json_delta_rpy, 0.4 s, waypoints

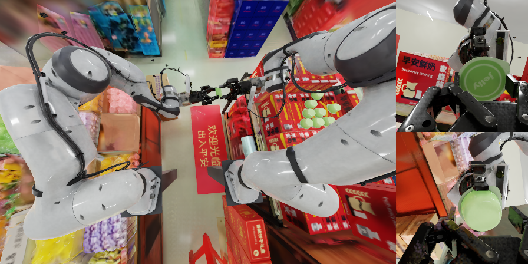R 468 -191 479, 0 97 -25, 27 25 93, 80. L 469 -177 474, 1 -97 25, -96 6 26, 67. Camera 75 2 1094, 25 -7 -97, -8 -100 5

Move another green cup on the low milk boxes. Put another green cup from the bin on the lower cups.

{"right": {"position": {"x": 0.8, "y": 7.2, "z": -2.8}, "rotation": {"roll": 0.4, "pitch": 0.0, "yaw": 0.0}, "grip": 0.45}, "left": {"grip": 0.31}}
